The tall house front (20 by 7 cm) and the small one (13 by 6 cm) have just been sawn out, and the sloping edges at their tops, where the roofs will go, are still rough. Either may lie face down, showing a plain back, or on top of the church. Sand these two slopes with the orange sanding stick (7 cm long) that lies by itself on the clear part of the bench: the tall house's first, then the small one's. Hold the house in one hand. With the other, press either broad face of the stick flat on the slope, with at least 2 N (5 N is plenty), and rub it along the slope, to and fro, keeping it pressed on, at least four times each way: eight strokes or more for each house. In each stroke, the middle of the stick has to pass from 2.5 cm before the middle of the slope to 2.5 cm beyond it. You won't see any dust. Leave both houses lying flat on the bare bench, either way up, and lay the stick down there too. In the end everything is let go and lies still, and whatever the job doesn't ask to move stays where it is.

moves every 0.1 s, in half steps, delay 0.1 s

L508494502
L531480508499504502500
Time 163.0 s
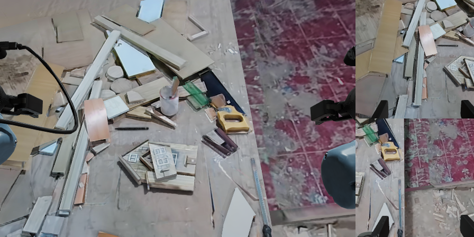C550 R584648374500589545600501499087 L421644374501587548600498502088

L564458515499506504500
L594438521500508506500
L617424521504510507500
L628416516507510506500
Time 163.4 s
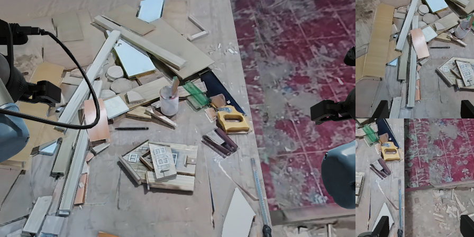C550 R584648374500589545600501499087 L435634377500587549600501498088

L632414509509510505500
L622420502510508503500
L601434496510508503500
L564456494508504500500
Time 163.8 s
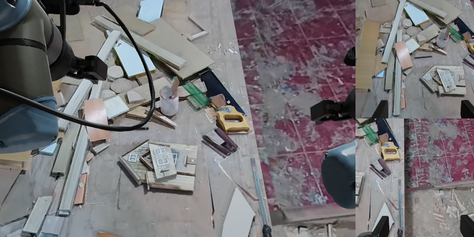C550 R584648374500589545600501499087 L458620378501584554600504492088

L528480497
L506494500
hold
hold
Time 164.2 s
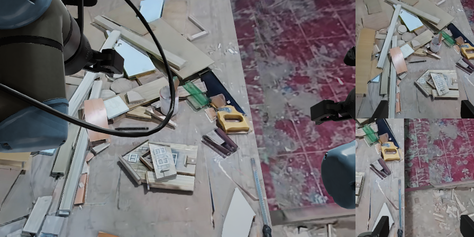C550 R584648374500589545600501499087 L461617378502583555600504491088

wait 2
R487506509498496499500
R452522531494484498500
R396550561489468495500
R337578582486452492500
R281608584482440489500
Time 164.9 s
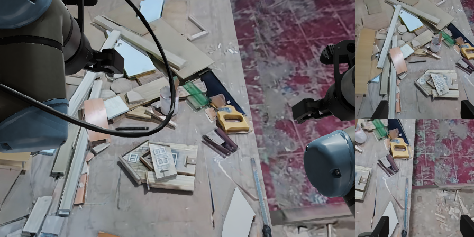C550 R569656383495592540599499516087 L461617378502583555600504491088

R236638563478428488500
R319598532484452491500
R306614505484448490500
R274640476483440487500
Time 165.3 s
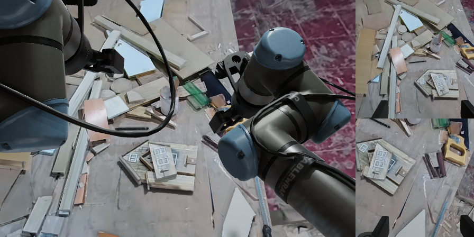C550 R533675391489596527588496548087 L461617378502583555600504491088

R295626476485446488500
R310632444485446488500
R302650413485440486500
R325632419487448488500
